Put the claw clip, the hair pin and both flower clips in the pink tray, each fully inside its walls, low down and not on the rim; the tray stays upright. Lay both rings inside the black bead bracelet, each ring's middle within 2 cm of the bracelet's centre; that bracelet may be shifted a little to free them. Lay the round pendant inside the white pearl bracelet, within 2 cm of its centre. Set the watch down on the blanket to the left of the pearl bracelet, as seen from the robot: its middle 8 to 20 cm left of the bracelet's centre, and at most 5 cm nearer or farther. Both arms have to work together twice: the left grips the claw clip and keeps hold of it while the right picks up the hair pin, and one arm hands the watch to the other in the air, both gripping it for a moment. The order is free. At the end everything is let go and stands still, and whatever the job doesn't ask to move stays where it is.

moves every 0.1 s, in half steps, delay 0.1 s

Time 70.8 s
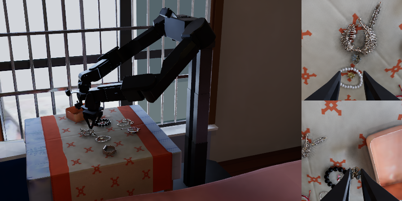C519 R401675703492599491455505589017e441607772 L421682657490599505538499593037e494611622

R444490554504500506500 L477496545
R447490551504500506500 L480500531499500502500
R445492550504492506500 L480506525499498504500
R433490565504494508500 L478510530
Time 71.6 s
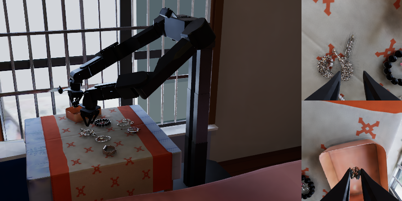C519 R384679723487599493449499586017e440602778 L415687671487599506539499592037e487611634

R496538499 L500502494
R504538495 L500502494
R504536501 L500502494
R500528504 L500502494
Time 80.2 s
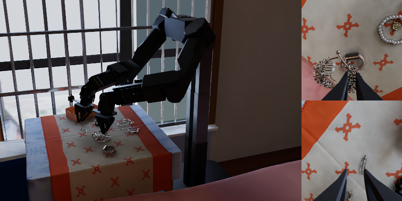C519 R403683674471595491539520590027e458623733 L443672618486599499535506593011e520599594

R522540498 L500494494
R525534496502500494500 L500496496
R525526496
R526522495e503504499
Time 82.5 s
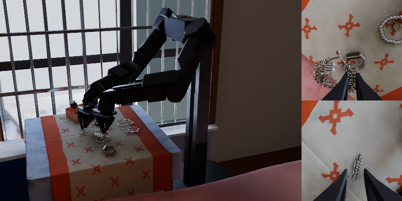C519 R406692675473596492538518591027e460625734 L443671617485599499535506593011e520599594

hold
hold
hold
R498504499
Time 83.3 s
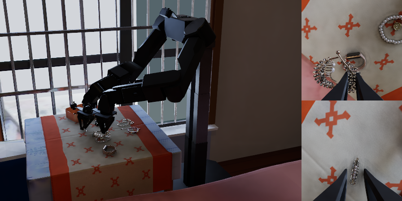C519 R405694677473596492539519590027e460625734 L443671617485599499535506593011e520599594

R506504496500500500495e494494498
R500504500502498501492
R500502500502498501492
R502502501502498501492
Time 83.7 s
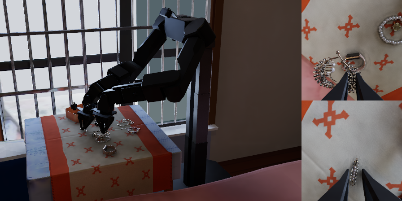C519 R406694677473596492540519590017e459624734 L442671618485599499535506593011e520599594

R500502500502498501492
R500502500500500500494
R499500502502500501495
R500500500500500500495
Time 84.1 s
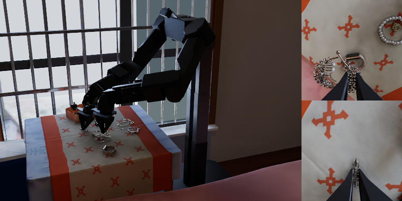C519 R406694677473596492540519590008e459624734 L442671618485599499535506593011e520599594

R500500500500500500495
R500500500500500500495
R500500500500500500495
R500500500500500500506
hold
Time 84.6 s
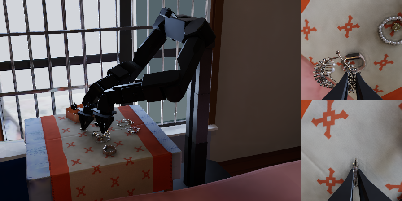C519 R406694677473596492540519590007e459624734 L442671618485599499535506593011e520599594

hold
hold
R496484500
R489470502
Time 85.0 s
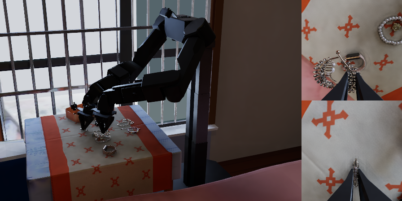C519 R406694677473596492540518590007e459624735 L442671618485599499535506593011e520599594

R487442500
R482420502
R474416514499486508500
R474426529499472508500
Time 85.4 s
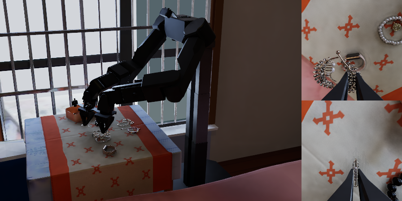C519 R408687678477597493539516591007e457623739 L442671618485599499535506593011e520599594

R471442560505468510500
R477454573505466508500
R483464541504476508500
R487464536502474507500
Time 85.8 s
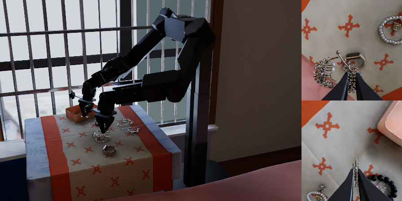C519 R405680691478597492521512597007e449619754 L442671617485599499535506593011e520599594

R496464539501466503500
R487468540502476505500
R479474552504478506500
R492476550504466501500
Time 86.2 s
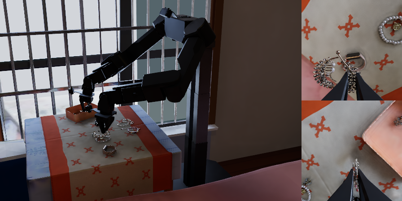C519 R404676700480597490501510599007e445613767 L442671618485599499535506593011e520599594

R494480538503478503500
R482482553505480504500
R490484550504466501500
R488484543503480503500e499484549
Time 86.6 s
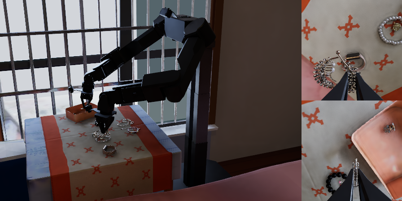C519 R404675708482598489482508598007e443609776 L442671618485599499535506593011e520599594

R484486556505482504500e502484552
R494490551502468501500
R494490545504480501500
R488494562506484500500
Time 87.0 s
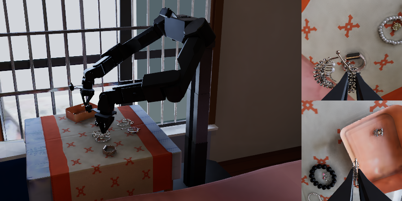C519 R402674721484598490465504594007e443604788 L442671617485599499535506593011e520599594

R490492556504468501500
R485488546505480504500
R480486561507484505500
R486486555506468502500
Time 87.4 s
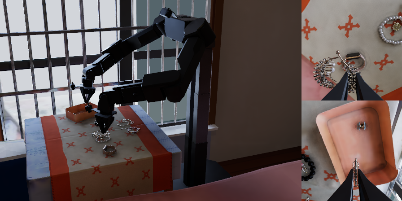C519 R401675729487599490450503587007e444600796 L442671618485599499535506593011e520599594

R485490546506482502500
R480496548505488504500
R486504538506474502500
R487524536506484502500
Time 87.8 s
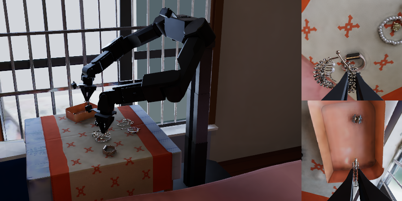C519 R402676737491599490432501573007e445597801 L442671618485599499535506593011e520599594

R479538539e509518505
R490548522e510530495
R504554508
R504546495
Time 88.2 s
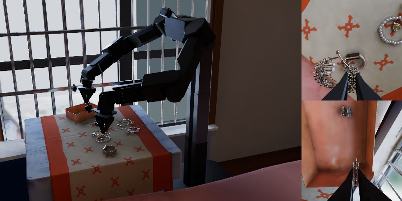C519 R399684743489599493433498574007e446599802 L442671618485599499535506593011e520599594

R501524492
R501520498
R503522499
R505526498
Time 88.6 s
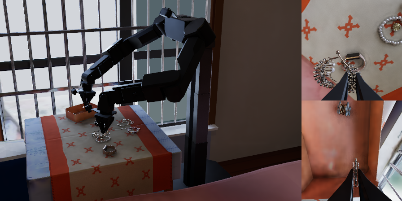C519 R398687743488599492433498574007e446601800 L442671618485599499535506593011e520599594

R507524494
R506522496
R506518496
R508520496
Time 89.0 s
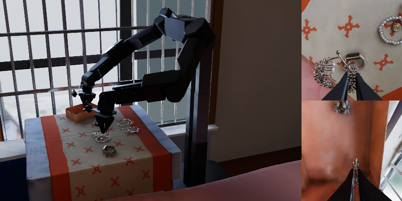C519 R398690743489599492433498574007e446603799 L442671618485599499535506593011e520599594

R506522496
R508518496
R507512498
R506506496
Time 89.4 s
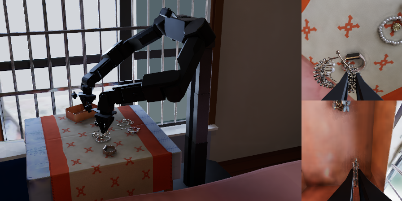C519 R398692743489599492433498574007e446603798 L442671618485599499535506593011e520599594

R506506496
R506506496
R506506496500498500514
R504504495500500500510
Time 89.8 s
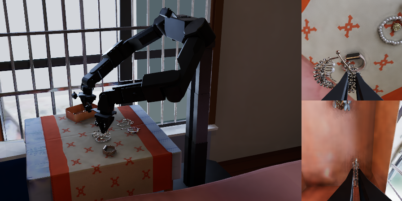C519 R398692742489599492433498574011e446604798 L442671618485599499535506593011e520599594

R503500499500500500505
hold
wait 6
R496484500 L505498491
R489468502 L509496482
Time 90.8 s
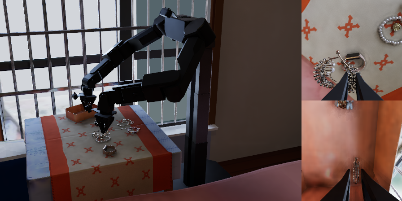C519 R399693742489599492432499573017e446603798 L442671618485599499536506593011e520599594

R485440499 L510496480
R483420505 L506496485
R478428496494500504500 L501498496
R482428485494500504518
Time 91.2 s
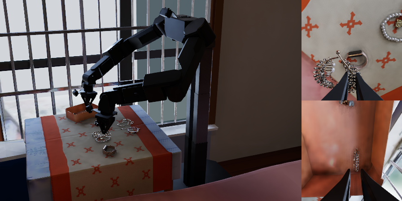C519 R400686743491599494432498573017e446601801 L443671616486599499535506593011e521598593

R490424486497502503518
R487430484496500505511
R491452460495486509500
R504476437495474507500e492504480
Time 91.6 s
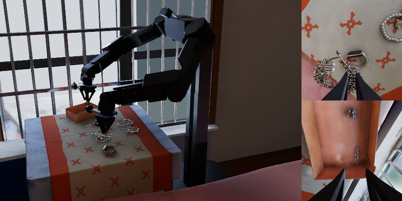C519 R400676741490599493431498572034e446597803 L443671616486599499535506593011e521598593

R507482447496478505500e494508481
R510490431492480504500
R512494432495476507500
R514498428496476505500
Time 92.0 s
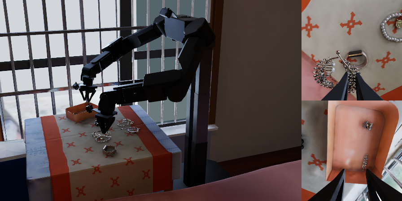C519 R402674730488599489419497559034e444598798 L443671615485599499535506593011e521598593

R517500425497474503500
R510496427497474508500 Le496490499
R503492433497478508500 Le494490498
R503494433498478506500 L503502497
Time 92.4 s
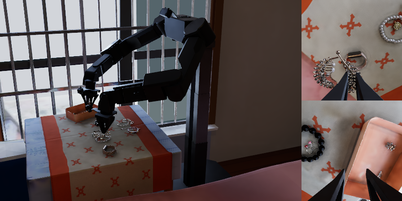C519 R408676715489598484409497542034e442601790 L442669615484599500535506593011e521597593

R502496430499476508500 L506508500
R503496433499478508500e491508450 L506510502
R507494430498476506500e493508449 L506508502
R507498430496478505500 L504506501
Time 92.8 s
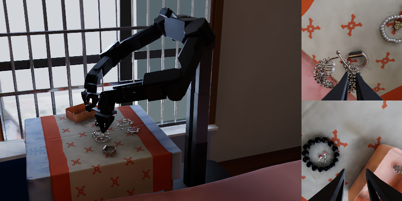C519 R412677704488598482404493526034e441602782 L443670615485599499535506593011e521597593

R503498435498480506500
R505498434498478506500
R500496430499476508500
R501494434499478508500
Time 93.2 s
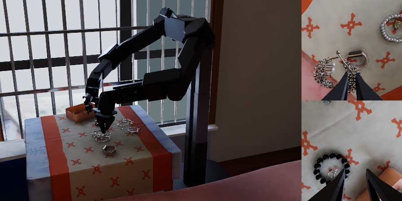C519 R416679691490597478401492509034e440604772 L443670616485599499535506593011e521597593

R502494432497478508500
R501496434500476506500
R498496437500480506500
R499494434499480508500e503494435
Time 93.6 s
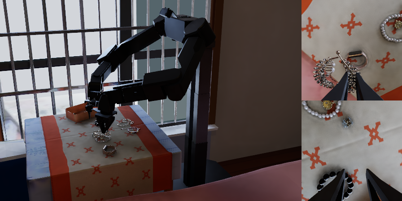C519 R420681677492596475401489491034e439603759 L443670615485599499535506593011e521597593

R500496436499478508500e505492434
R503496435498482506500
R489490460500490506500
R485494471500492506500
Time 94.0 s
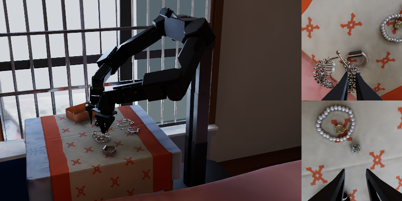C519 R424682665493596472404486475034e441603747 L443670615485599499535506593011e521597593

R486500474500490506500
R489502472500492504500
R492494469500492504500
R485496482
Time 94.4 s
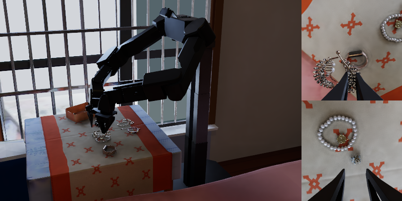C519 R426684659494596471407485467034e442602741 L443670615485599499535506593011e521596593

R479500494
R479506499
R484508498
R491508497
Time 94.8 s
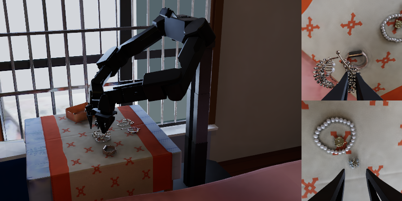C519 R424686659493596471407483467034e443602738 L443670615485599499535506593011e521596593

R493508495
R492504497
R494502498
R494500498
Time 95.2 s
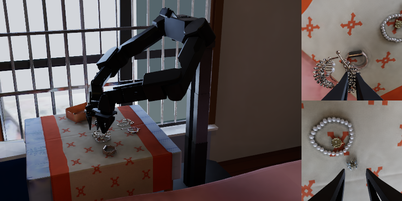C519 R423686658492595471407483467034e443602737 L443670615485599499535506593011e521596593

R496500499
R496500499
R496500499
R496498499
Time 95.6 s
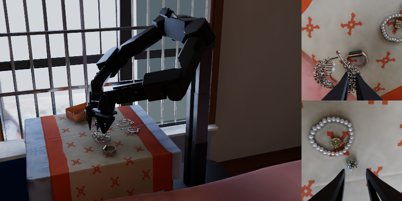C519 R423687658492596472407483467034e443602736 L443670615485599499535506593011e521596593

R496498499
R496498499
R496498499
hold
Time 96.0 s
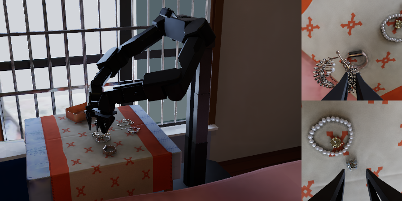C519 R423687658492596472407483467034e443602736 L443670615485599499535506593011e521596593

hold
R500508500
R500518500
R499514502
R501510503
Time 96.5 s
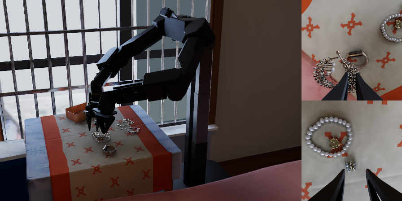C519 R422688658491595471407482467034e444602735 L443670615485599499535506593011e521596593

R503506503
R504506501
R504506501
R504512501
R504518501
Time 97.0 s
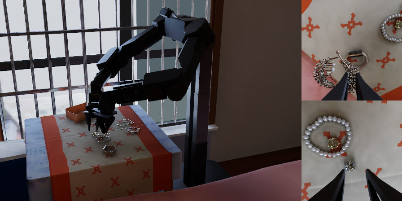C519 R422688658491595471407482467034e444602734 L443670615485599499535506593011e521596593

R505520504
R503520503
R501520503
R501520503
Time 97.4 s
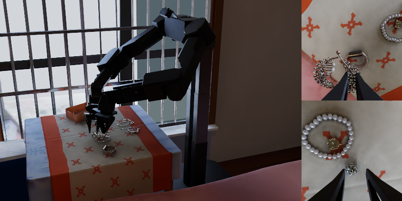C519 R422691658492595471407482467034e445603733 L443670615485599499535506593011e521596593

R503514503500500500495
R503510503500500500495
R501504503501502498492
R501504503501502498492
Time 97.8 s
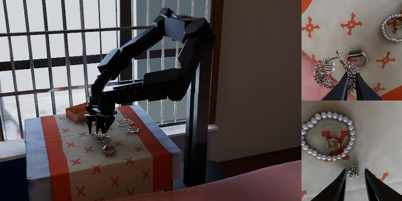C519 R422693658492595471407482467028e446604732 L443670615485599499535506593011e521596593

R502504501500500500492
R503502499498500499492
R504502500499500497492
R504502501501500498492
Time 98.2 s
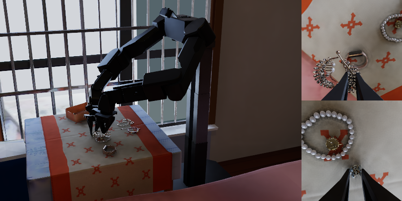C519 R422693658492595471407482467019e446604732 L443670615485599499535506593011e521596593

R502502501500500500492
R503502499500500500495
R502502501500500500495
R502502501500500500506
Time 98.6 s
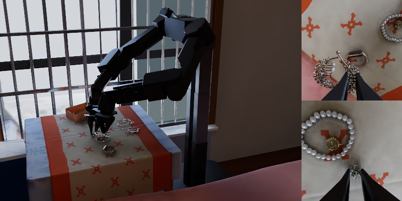C519 R422693658492595471407482467018e446604732 L443670615485599499535506593011e521596593

hold
hold
hold
R495486502
R490470505
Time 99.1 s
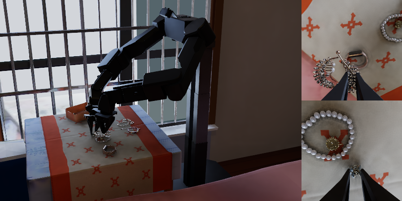C519 R423693658492596472407482467018e445603733 L443670615485599499535506593011e521596593

R488442504
R478418509
R460422521496516500500
R450434532496530500500
